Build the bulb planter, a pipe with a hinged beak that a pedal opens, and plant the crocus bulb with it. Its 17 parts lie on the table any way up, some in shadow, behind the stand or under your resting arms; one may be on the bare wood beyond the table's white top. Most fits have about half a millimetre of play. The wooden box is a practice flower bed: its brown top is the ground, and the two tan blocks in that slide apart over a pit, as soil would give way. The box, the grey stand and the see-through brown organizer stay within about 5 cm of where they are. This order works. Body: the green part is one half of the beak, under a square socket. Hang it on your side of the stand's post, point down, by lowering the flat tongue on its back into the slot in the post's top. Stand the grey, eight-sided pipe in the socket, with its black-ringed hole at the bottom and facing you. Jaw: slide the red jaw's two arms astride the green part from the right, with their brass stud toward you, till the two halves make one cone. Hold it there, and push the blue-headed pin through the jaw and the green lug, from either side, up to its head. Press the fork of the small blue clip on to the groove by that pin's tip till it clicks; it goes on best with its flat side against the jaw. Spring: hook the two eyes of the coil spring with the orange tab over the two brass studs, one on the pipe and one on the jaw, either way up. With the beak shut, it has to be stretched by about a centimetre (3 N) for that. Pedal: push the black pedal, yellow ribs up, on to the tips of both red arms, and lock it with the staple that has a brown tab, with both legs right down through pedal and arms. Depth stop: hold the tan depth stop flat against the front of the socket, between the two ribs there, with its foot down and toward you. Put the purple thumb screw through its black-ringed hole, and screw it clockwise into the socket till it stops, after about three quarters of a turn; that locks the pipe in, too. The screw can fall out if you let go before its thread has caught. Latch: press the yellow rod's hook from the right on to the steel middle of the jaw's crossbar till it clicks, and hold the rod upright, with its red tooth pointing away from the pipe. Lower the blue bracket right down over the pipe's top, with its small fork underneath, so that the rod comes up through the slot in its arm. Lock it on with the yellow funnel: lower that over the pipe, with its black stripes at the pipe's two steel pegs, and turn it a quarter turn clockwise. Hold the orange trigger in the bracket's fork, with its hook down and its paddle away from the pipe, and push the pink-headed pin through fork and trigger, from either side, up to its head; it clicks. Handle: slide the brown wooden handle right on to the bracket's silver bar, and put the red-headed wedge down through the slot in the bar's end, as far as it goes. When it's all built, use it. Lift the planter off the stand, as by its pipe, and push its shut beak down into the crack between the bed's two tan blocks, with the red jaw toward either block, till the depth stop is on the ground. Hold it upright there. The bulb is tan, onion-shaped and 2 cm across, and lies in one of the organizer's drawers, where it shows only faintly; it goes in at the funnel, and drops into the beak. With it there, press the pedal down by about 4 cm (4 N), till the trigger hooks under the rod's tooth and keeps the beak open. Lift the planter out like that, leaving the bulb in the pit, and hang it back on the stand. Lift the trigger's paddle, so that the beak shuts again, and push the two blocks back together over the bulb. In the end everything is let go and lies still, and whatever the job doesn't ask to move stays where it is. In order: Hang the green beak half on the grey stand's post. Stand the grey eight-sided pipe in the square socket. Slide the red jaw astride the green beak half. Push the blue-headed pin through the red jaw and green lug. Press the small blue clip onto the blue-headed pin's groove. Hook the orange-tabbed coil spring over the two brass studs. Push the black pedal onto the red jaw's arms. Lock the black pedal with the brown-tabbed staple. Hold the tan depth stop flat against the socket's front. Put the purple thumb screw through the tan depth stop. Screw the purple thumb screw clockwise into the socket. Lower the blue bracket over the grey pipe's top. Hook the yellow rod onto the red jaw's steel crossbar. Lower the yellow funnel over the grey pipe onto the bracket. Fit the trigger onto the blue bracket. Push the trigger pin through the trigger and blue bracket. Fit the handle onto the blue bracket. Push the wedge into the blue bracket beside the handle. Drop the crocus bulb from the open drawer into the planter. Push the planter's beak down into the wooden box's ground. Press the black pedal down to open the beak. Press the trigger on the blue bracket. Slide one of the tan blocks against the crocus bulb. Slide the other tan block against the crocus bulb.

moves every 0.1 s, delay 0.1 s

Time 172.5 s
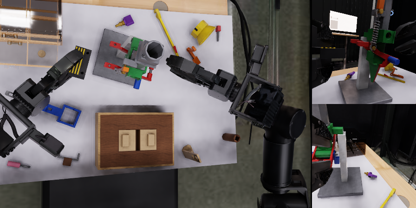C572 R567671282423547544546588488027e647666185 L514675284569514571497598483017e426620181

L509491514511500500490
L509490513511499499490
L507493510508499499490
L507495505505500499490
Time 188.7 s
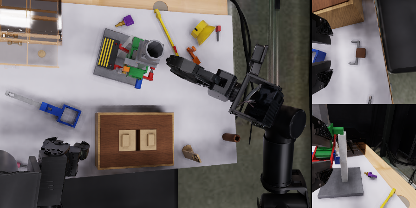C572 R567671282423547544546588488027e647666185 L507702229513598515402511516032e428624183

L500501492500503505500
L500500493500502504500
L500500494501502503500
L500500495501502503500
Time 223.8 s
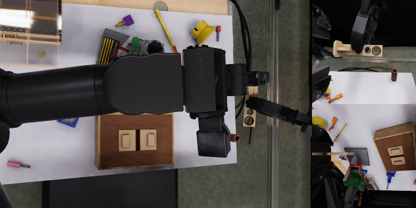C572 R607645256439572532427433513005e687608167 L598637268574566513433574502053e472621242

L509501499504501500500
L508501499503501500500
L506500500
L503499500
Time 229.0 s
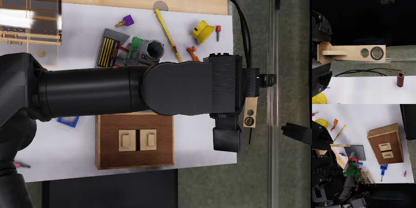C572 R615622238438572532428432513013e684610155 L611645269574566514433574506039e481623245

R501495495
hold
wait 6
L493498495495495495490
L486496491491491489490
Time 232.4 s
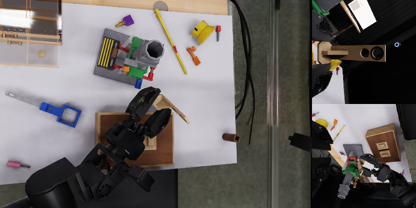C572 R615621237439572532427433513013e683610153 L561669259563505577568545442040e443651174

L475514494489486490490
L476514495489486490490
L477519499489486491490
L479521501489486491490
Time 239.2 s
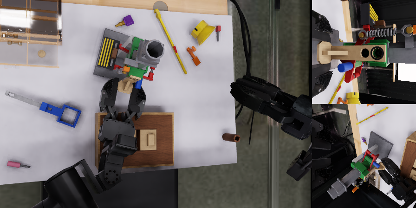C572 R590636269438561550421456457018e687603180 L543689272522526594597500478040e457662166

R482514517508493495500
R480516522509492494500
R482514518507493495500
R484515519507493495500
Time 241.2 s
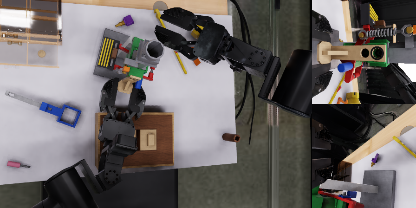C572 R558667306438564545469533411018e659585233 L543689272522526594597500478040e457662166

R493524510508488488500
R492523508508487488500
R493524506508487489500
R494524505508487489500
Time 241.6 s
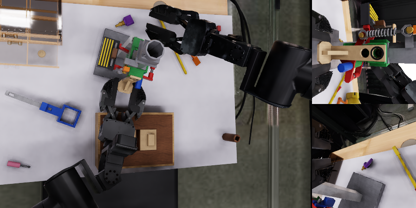C572 R555676310441568543492548413018e651585239 L543689272522526594597500478040e457662166

R496524503507487489500
R496523502507487489500
R498522500508487488500
R499521498507488488500
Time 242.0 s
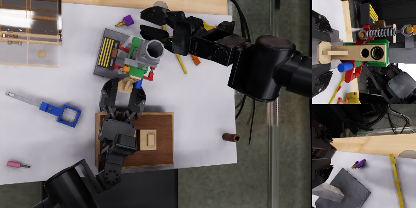C572 R553685310444573540517557420018e645586243 L543689272522526594597500478040e457662166

R501512499504493493500
R503509500504494494500
R504509499505492492500
R502509497505492492500e487492504
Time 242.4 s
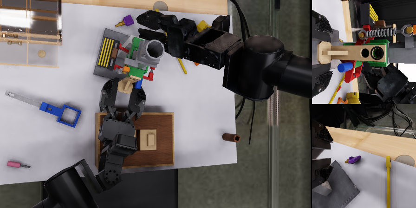C572 R553690309447576538533560427018e640585245 L543689272522526594597500478040e457662166

R502504499503496496500
R503504499503496496500
R504505498504495495500
R503506496504495494500
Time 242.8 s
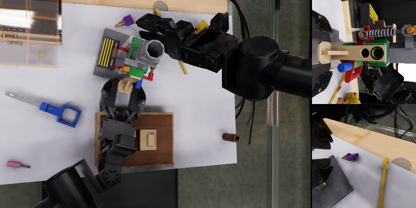C572 R554692308449577538541561432018e637584246 L543689272522526594597500478040e457662166

R504506496503495494500
R502504497503495495500
R502502499502498497500
hold
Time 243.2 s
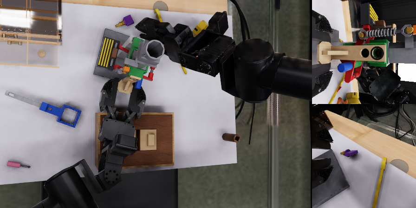C572 R555694306452579539549561437018e635583246 L543689272522526594597500478040e457662166

hold
hold
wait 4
R500511511
R500520519500499501500
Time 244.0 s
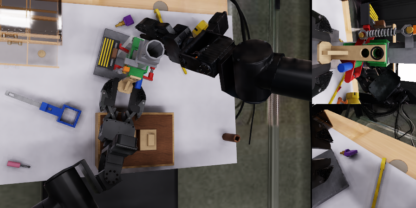C572 R554695308452579539549561437018e634584247 L543689272522526594597500478040e457662166

R501522520
R500519515
R496515511
R495513509500500501500
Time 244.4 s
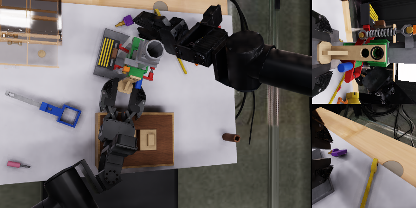C572 R554703314452578539549561438018e631591249 L543689272522526594597500478040e457662166

R496510508
R497508506
R496506504
R496506503
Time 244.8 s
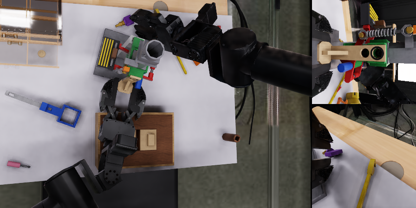C572 R553706317451578539548562438018e629595250 L543689272522526594597500478040e457662166

R496507503e501512500
R495507503e502513500
R497505503
R499503502
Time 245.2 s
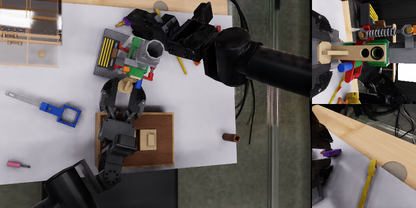C572 R551708317451578539548561438018e629598250 L543689272522526594597500478040e457662166

hold
hold
hold
R500500501501500500483
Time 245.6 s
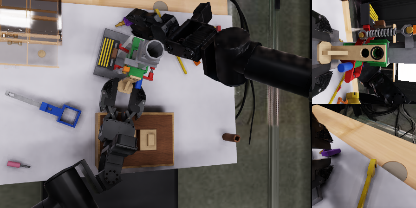C572 R551709318451578539548561438018e629599250 L543689272522526594597500478040e457662166

R500500501500500500483
R500500499500499500488
R501501498500499500491
R501502498500500500491
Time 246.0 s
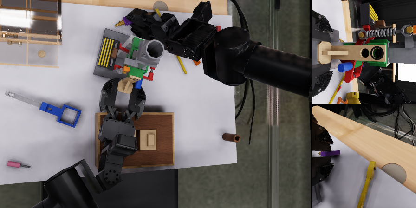C572 R551708318450577540548562439010e629599250 L543689272522526594597500478040e457662166

R501502498499500500491
R501502498
R501502498
R501502498
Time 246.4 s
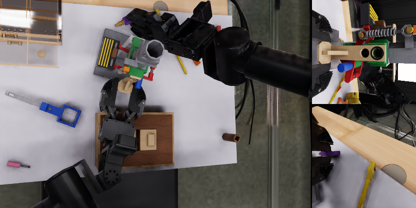C572 R551708318450577539548562439010e629599250 L543689272522526594597500478040e457662166

R501502498
R501502498
R501502498
R501502498
R501502498
R501502498
R501502498
R501502498
R501502498
R501502499
R501502499
R501502499
R501502499
R501502499
R501502499
R500488499
R500474500
R507462496499504506492
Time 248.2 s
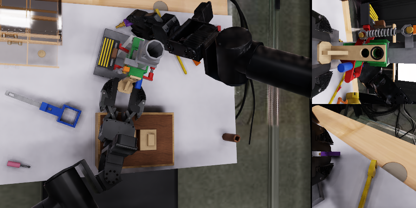C572 R552706316451579537549560437009e633596249 L543689272522526594597500478040e457662166

R514454494498508512492
R521456486495510514492
R518454483495510516492
R517454482496510516493
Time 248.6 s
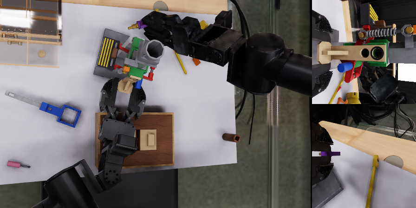C572 R560691310443573538529561426009e647589242 L543689272522526594597500478040e457662166

R518455482496511516493
R517456481496511516493
R517457482496511515493
R516458482496511515493
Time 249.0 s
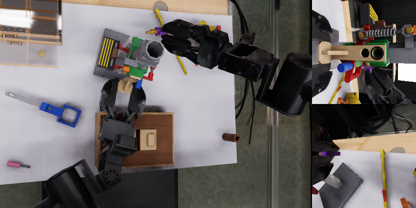C572 R569676301435563542503557418009e665587228 L543689272522526594597500478040e457662166

R516459483496512515493
R516461484496512515493
R514461484497511515493
R513464486497512516493
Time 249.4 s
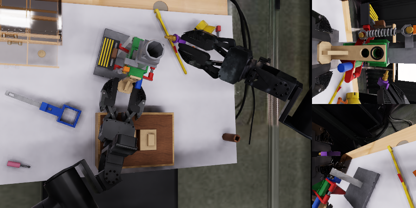C572 R576662293430553548478548415009e678590212 L543689272522526594597500478040e457662166

R511466486497512516493
R509468488497511515493e515516461
R507468490497511515493e511518464
R505471493497511516493
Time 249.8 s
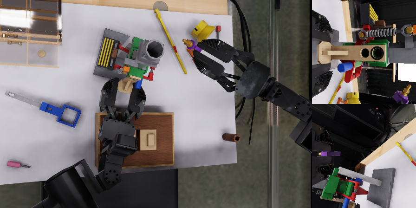C572 R579652287428541556455533417009e685597196 L543689272522526594597500478040e457662166

R503473495497511516493
R500474498497511516493
R498476499497510516493
R494479501497510516493
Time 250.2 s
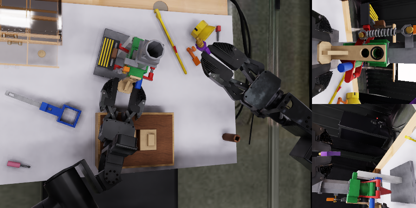C572 R579643284429528564437515424009e687602188 L543689272522526594597500478040e457662166

R492482503496510516493
R486483504496508516493
R483484507495508516493
R478484509494508516493
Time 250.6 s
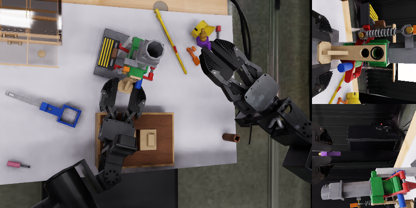C572 R574636286432517572426492433009e685599195 L543689272522526594597500478040e457662166

R475484509494508516493
R470482508494508515493
R468482508494507514493
R475484504496504509493
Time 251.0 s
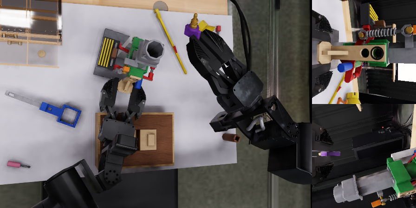C572 R564630289438511578423469444009e678594213 L543689272522526594597500478040e457662166

R476484503496504508493
R472480504494505509493
R467477501494504510493
R468476498495505509493
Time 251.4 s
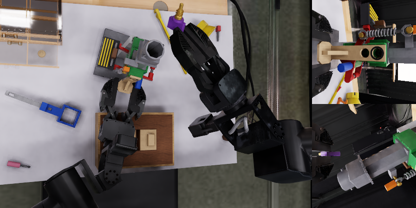C572 R553625290443511581424455453009e667592227 L543689272522526594597500478040e457662166

R467477495494504508493
R465476493493503508493
R477480496496503505493
R477483492495502504493
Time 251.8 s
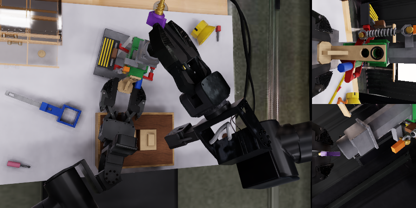C572 R542618288446514583427444462009e654591239 L543689272522526594597500478040e457662166

R473487490492503504493
R465482484492502505493
R477485490495502504493
R480496490493502502493
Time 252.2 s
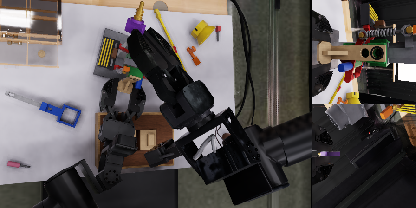C572 R531615282448522582428436471009e641590245 L543689272522526594597500478040e457662166

R478510487488502499493
R475509483489501499493
R484514486491502498493e473498508
R491524487490502497493
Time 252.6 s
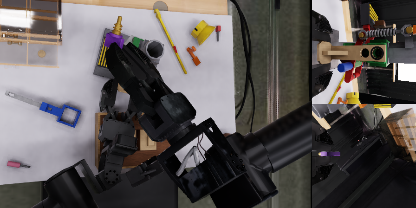C572 R524621276451537579426435484009e630590249 L543689272522526594597500478040e457662166

R494530486490502496493
R496519491494501497493
R499519490494501496493
R502524487492502495493
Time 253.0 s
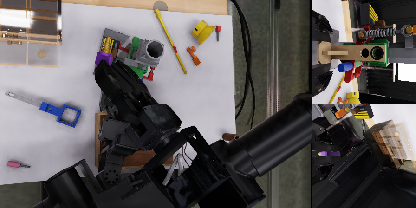C572 R523632271454549575422438493009e624592251 L543689272522526594597500478040e457662166

R502529483491502494493
R501520489494501496493
R504520489494501496493
R508524486492502494493
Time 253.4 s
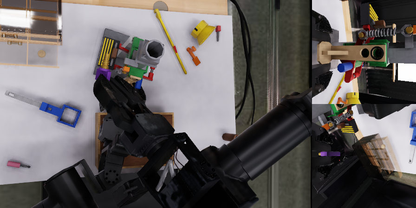C572 R524643266459559570418443501009e620595252 L543689272522526594597500478040e457662166

R510529482491502493493e488501501
R506518488494502496493e490497501
R512516491495503494492
R517516491495504493493
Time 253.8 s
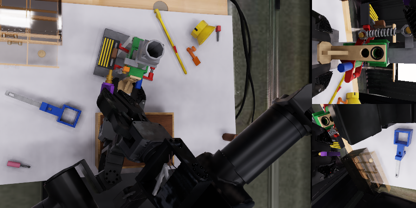C572 R528653260467570564413451510009e617596252 L543689272522526594597500478040e457662166

R517517491495503493492
R514513492495503495492
R509507496497502497492
R508504499498502497492e499493500
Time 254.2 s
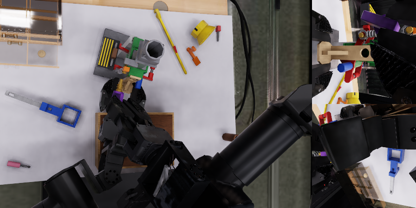C572 R534659257475576560410458516009e617597252 L543689272522526594597500478040e457662166

R510504501498502497492e500491500
R509502501499502498492
R508501502500502498492
R507501502500502498492
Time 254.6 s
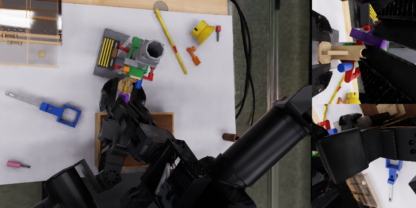C572 R538662256480579558409463520009e617595252 L543689272522526594597500478040e457662166

R506500502500501498492
R506500501499501498492
R506501501499501498492
R503499501e498493500
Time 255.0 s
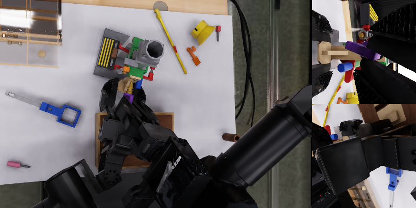C572 R540663256482580557409465521009e618595252 L543689272522526594597500478040e457662166

R501498501e497492500
R500495502
R500496502
R500497502
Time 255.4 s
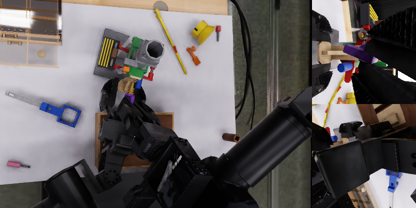C572 R541664256483581556409466522009e619594252 L543689272522526594597500478040e457662166

R499497502
R499497502
R499496502
R500496503
R500497503
R499496503
R499496502
R499496502
R499496502
R500496505
R501495508500501500492
R501496510
R500496509499501501492
R501496509
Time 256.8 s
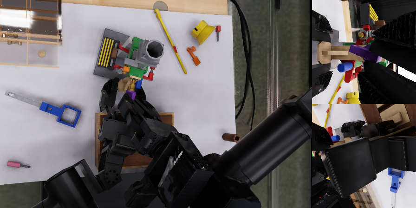C572 R541663258483582555409466522009e621594251 L543689272522526594597500478040e457662166

R501496509499501500492e509494498
R501497506e504493499
R500495505
R500496503
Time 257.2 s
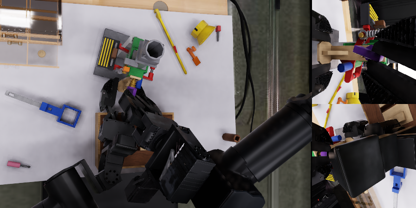C572 R542663260484582554409467524009e623594251 L543689272522526594597500478040e457662166

R499497502
R499497502
R500497502
R500497502
R500497502
R500498502
R500498502
R500498502
R500498501
R500498501
R500498501
R499499501
R499499501
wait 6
R500501500499499501492
hold
R502502499
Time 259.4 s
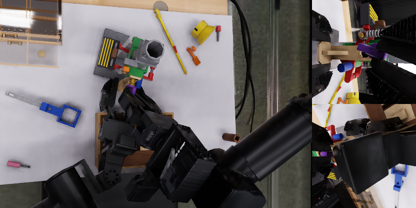C572 R541662261483582554409466523009e624594251 L543689272522526594597500478040e457662166

R501501498
R501501498
R500501498
R501502498
R501502498
R501502498
R501502498
R501502498
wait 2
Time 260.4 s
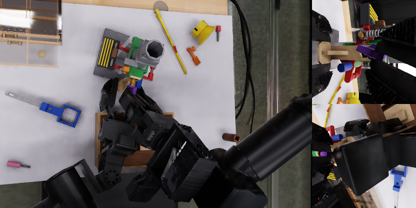C572 R542662261483582554409466523009e624594251 L543689272522526594597500478040e457662166

hold
hold
R500501500502501499492
R499501500503501499492
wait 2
R500499502
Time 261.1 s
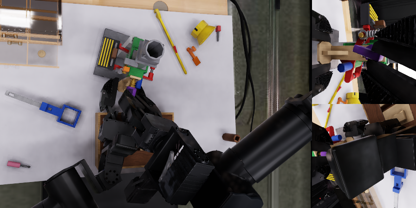C572 R542663260484581556409466523009e622593251 L543689272522526594597500478040e457662166

R500499502
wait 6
R500499501
R501499503
R501499504
R501500504
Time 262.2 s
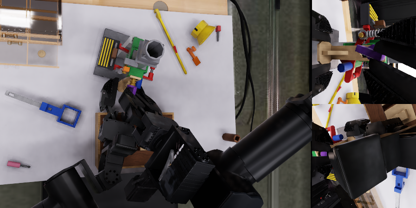C572 R542663261484581556409466523009e623593251 L543689272522526594597500478040e457662166

R501500504499499501492
R501500504
R501500502e503498499
R500500501e499496500
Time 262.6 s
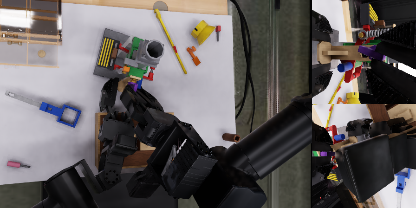C572 R542663263483581555409465523009e626593251 L543689272522526594597500478040e457662166

hold
hold
hold
R500500501
R501499504
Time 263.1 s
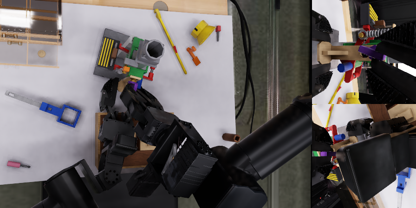C572 R542663263483581556409465522009e626593251 L543689272522526594597500478040e457662166

R501499504
R500499502
R500500502
R500500502
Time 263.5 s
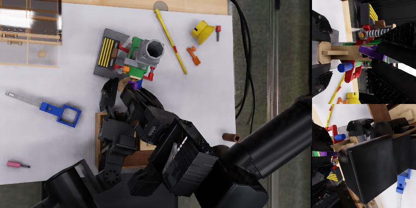C572 R542663264483582555409466522009e628593250 L543689272522526594597500478040e457662166

R500500502
R500500502
R500500502
R500499502
R500499502
R500499502
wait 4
R501500501502500508492
R502499502504500516492
R503501500504499519492
R503502498504500519492
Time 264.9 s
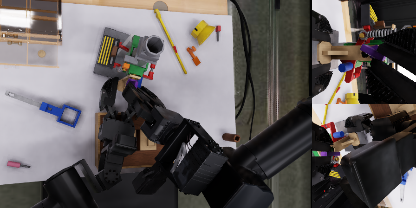C572 R543662264468575558416449520009e634598248 L543689272521525594598500478040e457662166

R502502498505500519492
R502502498505500519492e533538483
R502502498504500519492e538543476
R502502498504500520492
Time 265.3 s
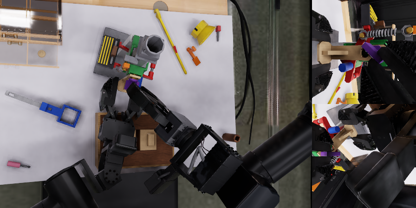C572 R543663265450559563433427515009e646610242 L543689272521525594598500478040e457662166

R502502498504500520492
R501502498504499519492
R501502498504499519492
R501501498504500519492
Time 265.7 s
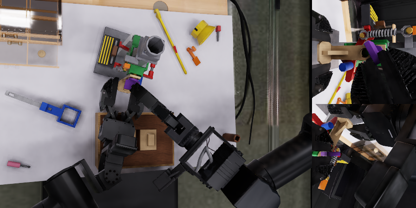C572 R544663265435538566457410509009e659623231 L543689272521525594598500478040e457662166

R500501498504500519492
R500501498505500519492
R500501499505500519492
R499501499504500520492
